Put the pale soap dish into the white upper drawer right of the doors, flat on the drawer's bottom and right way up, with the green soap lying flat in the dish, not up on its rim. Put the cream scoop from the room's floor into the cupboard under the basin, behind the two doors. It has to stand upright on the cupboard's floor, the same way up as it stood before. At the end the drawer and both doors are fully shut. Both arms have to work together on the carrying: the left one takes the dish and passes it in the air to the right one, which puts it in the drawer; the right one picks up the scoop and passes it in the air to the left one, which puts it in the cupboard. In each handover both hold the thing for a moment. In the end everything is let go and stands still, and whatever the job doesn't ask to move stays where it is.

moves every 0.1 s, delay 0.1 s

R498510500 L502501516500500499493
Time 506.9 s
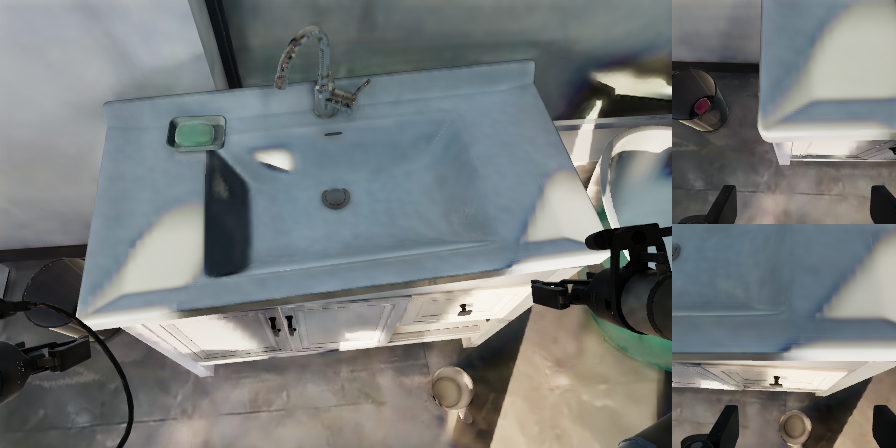C562 R592665312493587548599499515087 L399665286496588546599498512087

R497521500501500500500 L504502532500501497493
R494538500502501500500 L507503558499501495482
R493547500503501501500 L508504570499502493488
R491556500504502501500 L510505582499502492477
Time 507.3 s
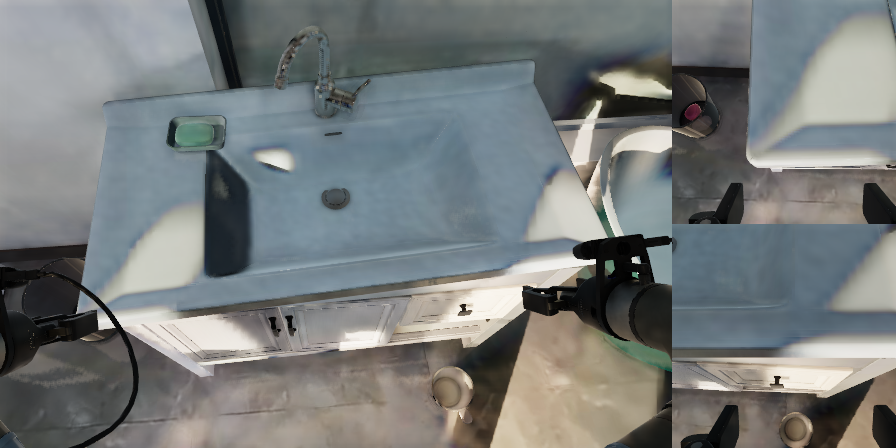C562 R591673312494587550599499514087 L400666299500589546599494511074

R491558500504501501500 L510505582499502492488
R490560500504501500500 L511505583499501493476
R490560500503501500500 L511505582499501493487
R490560500503502500500 L511505583499502492476
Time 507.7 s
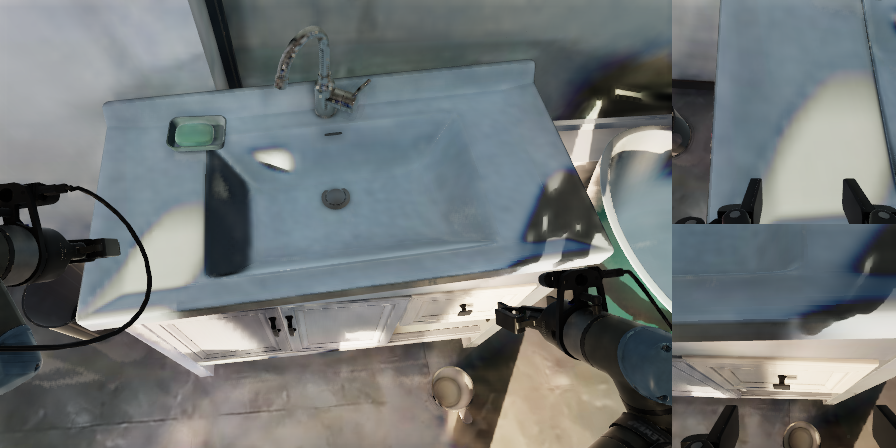C562 R587698312494584554599499512087 L404668332510589545598484509045

R491560500503502501500 L511505583499502492488
R491560503503501501492 L510506583499502492477
R492561506503501501492 L510507582498502493487
R492561510502501500479 L507511582499502494479
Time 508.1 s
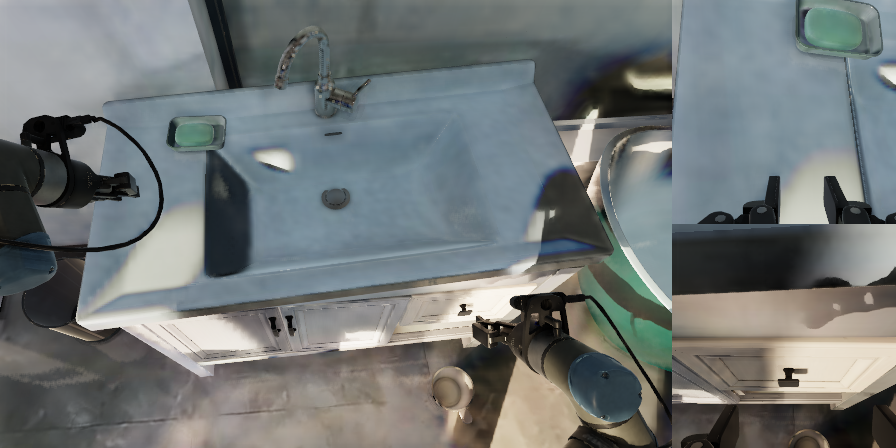C562 R584716312494582557599500511083 L407669358519588544597476507027

R494560512502501500487 L506516582499501495490
R495556515501500500472 L501523579499500496492
R496552516500500500484 L499526577
R497540514499500500477 L497525560
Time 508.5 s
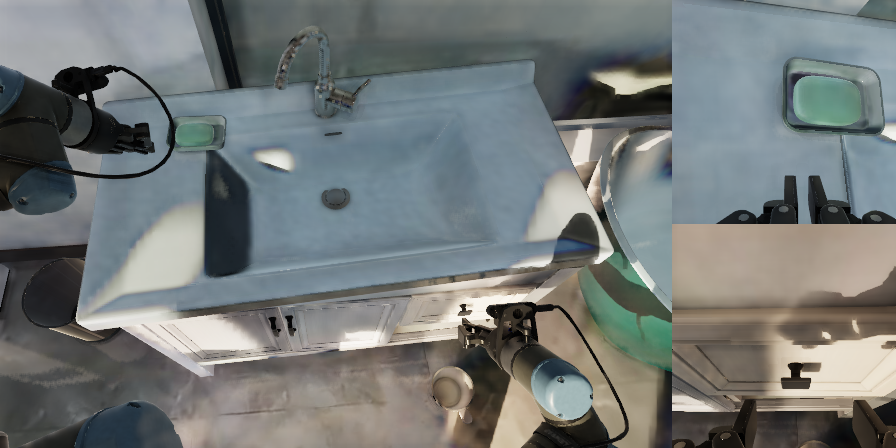C562 R581739318494581559600500510052 L408676391524587542595470507012

R498530510500500499491 L498521546
R499514505500500500493 L498512522
R500507502 L500506510
hold
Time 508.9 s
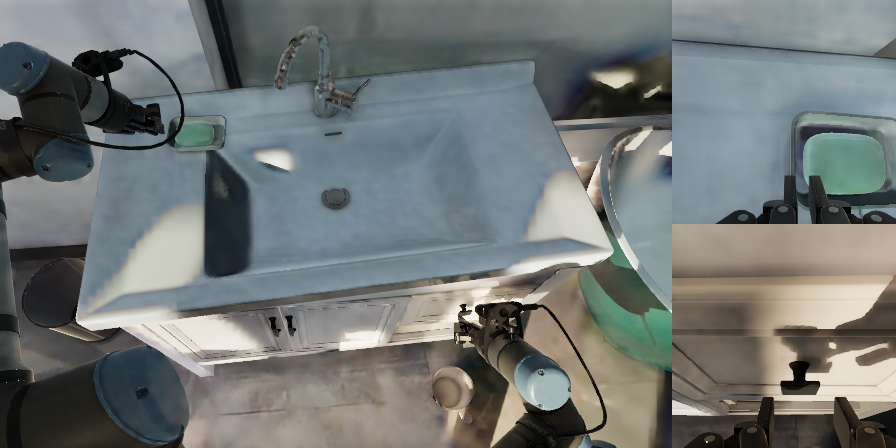C562 R581747320494581558600500510044 L407681402525587542595470507012

hold
hold
hold
R498504504 L499508505500501500500
R498508507 L498516510500502500500
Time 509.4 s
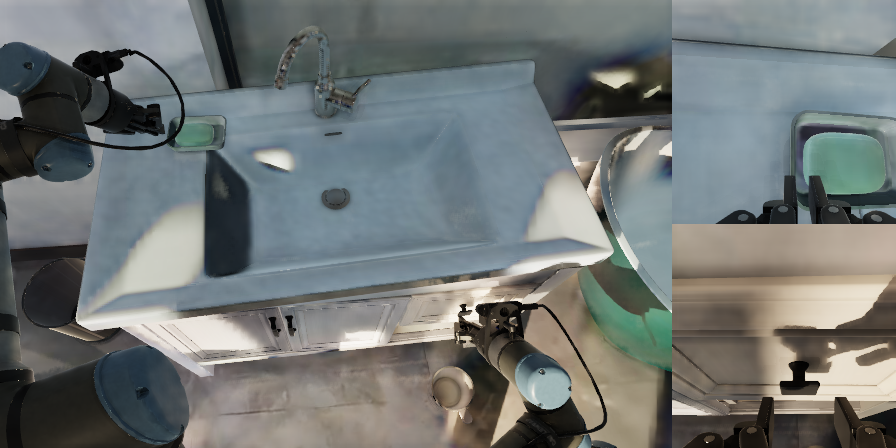C562 R581747321494581558600500510044 L407681402525587542595470507012

R498512509 L499519512
R499512509 L502516510
R499511508 L503513508
R499509507 L503514507
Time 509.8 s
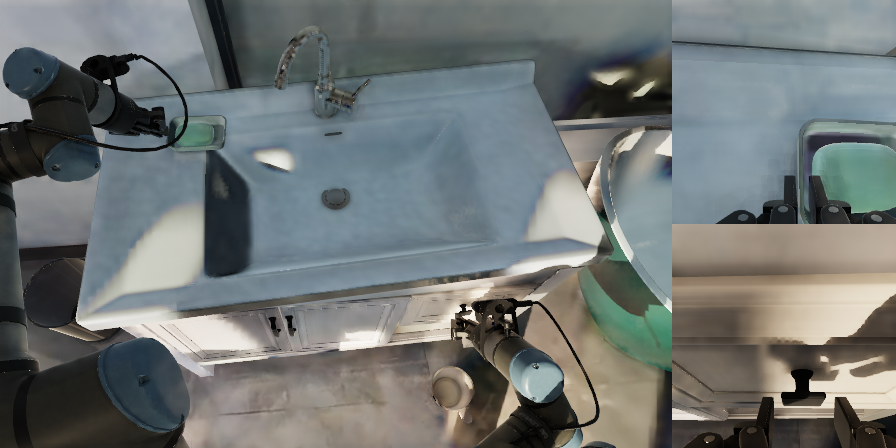C562 R580751324494581558600500510044 L408687406525587542595470505012

R499508505 L502514506
R499508505 L503514506
R500505503 L502510504
R500502502 L502505502
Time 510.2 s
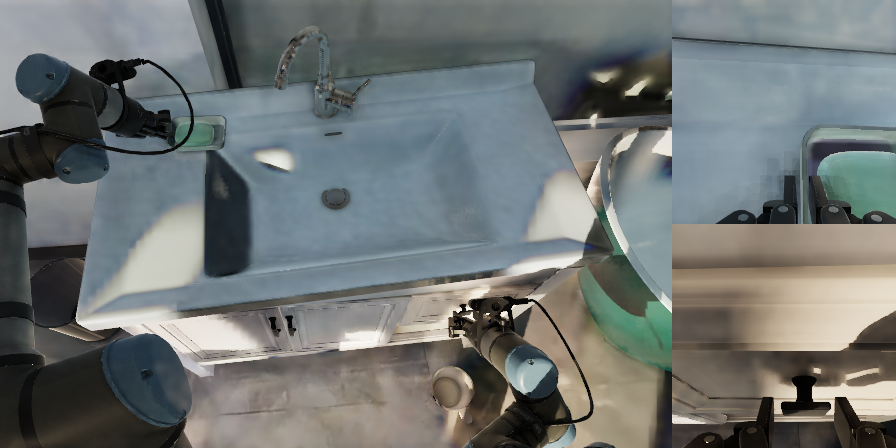C562 R580754326494581558600500510044 L409692408525587542595470505012

L501502500
hold
R500500500500500500460 L500501500500500500488
R500500500500500500460 L500500500501500500488
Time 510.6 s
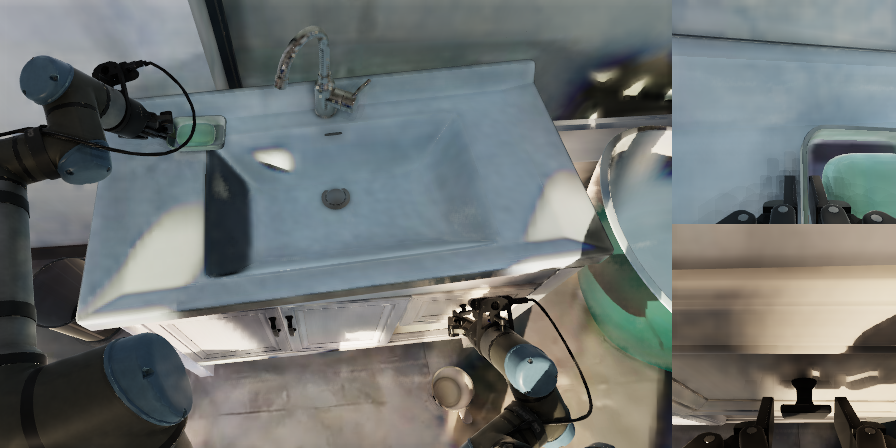C562 R580754326494581558600500510043 L409692408525587541595470505011

R500500500500500500460 L500500500500500500488
R500500500500500500469
R500500500500500500469
R500500500500500500468
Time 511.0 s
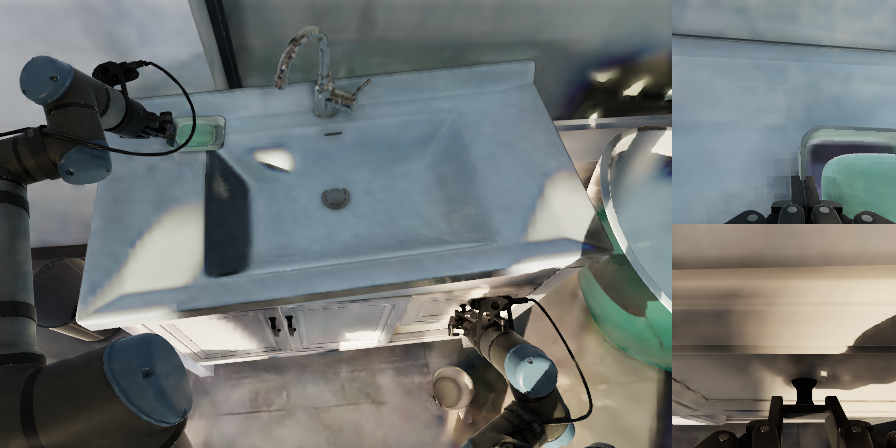C562 R580754326494581558600500510031 L409692408525587542595470505003

hold
R501500489498500499490 L501487495
R503501478496500499490 L502475490
R504501466494500499490 L511467477
R504501463493500500490 L517467467
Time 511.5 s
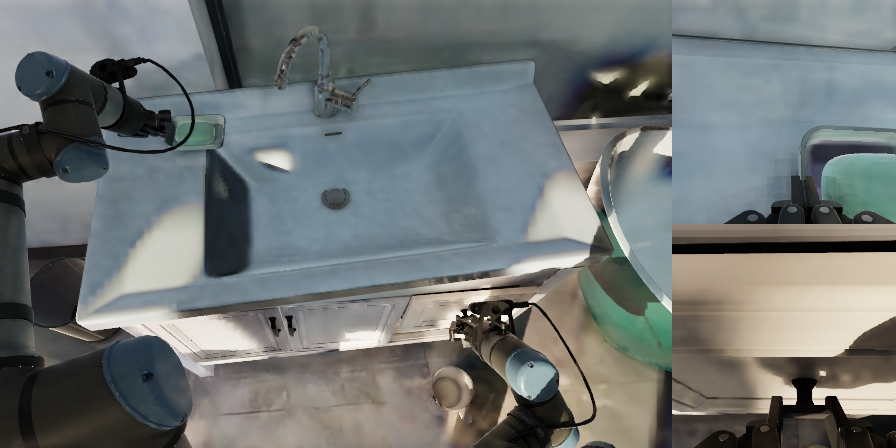C562 R581754320495583555600500510031 L410686405525587541595470505003

R504501461493500499490 L531478451
R504501462493500499490 L539486443
R504501462493500499490 L547493437
R504500462493500499490 L547493438
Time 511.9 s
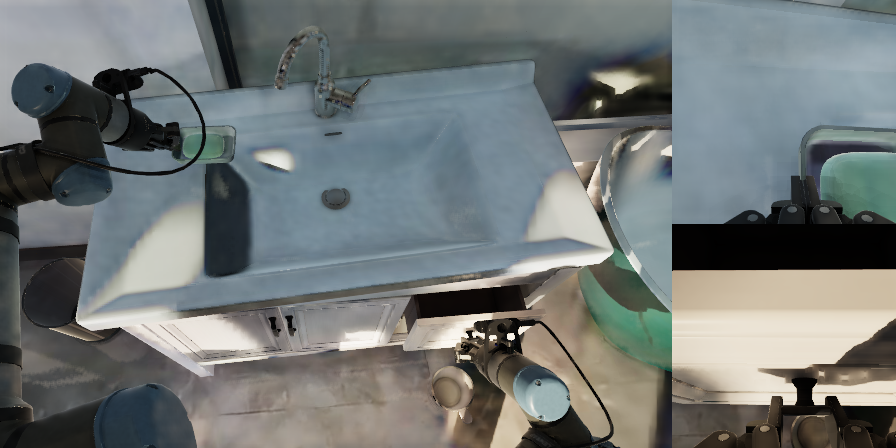C562 R582754306496588548600500510031 L423681386525588541595470505003

R504500461493500499490 L549493440
R504500462493500499490 L551494441
R504500463493500500490 L555495445
R504501463493500500490 L557496448501499500497
